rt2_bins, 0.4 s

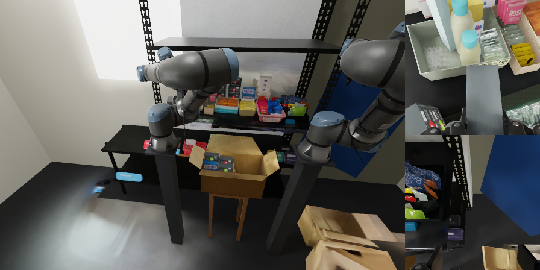R 257 -622 295, 45 2 -89, -1 -100 -2, 88. L 348 348 184, 47 -17 -87, -34 -94 0, 37. Camera -798 95 629, 83 9 -56, 10 -99 0

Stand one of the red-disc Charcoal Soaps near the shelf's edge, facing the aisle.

0 128 128 128 128 128 128 0 117 43 102 128 129 53 255
